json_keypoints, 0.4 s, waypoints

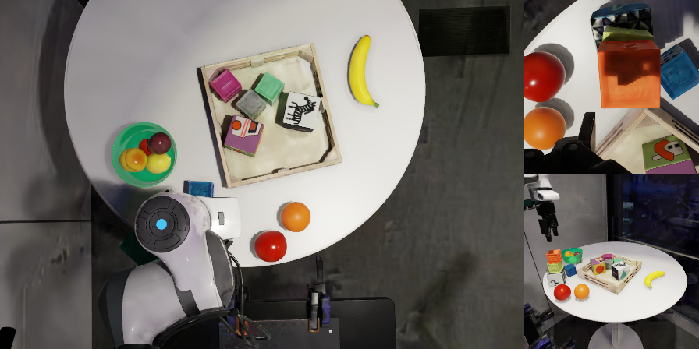R 415 144 253, 1 -2 -100, 65 76 -1, 87. Camera 422 27 1200, 8 0 -100, -2 -100 0
{"arm": {"points": [413.8, 146.5, 373.2, 380.0, 103.7, 253.6, 449.6, 185.2, 252.8]}}

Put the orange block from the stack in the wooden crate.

{"arm": {"points": [393.8, 137.0, 292.6, 361.0, 94.4, 172.6, 426.5, 179.7, 172.6]}}
